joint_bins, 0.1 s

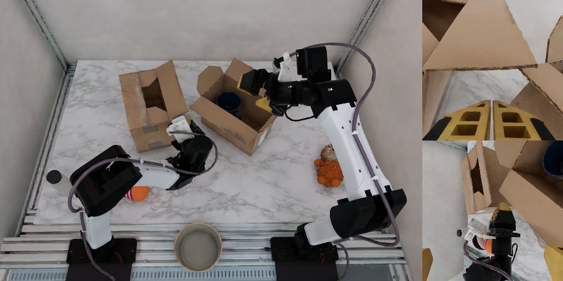R joints 14 85 95 -56 -39 37, 340 -122 336, 39 72 -57, 4 -63 -77, 91. L joints -51 108 49 40 -61 -39, 376 57 144, 97 17 -17, 22 -89 39, 0. Camera -157 6 973, 49 -3 -87, -1 -100 3

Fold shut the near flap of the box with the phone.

128 128 128 128 128 128 250 131 126 130 122 131 129 0
